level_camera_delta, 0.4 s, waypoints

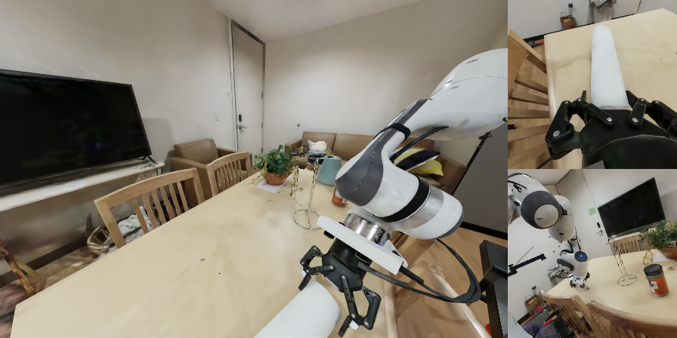R 135 396 170, -60 67 -44, -55 5 83, 88. Camera 438, 0 37 93, 100 1 0

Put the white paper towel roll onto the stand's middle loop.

R493511502501501501500
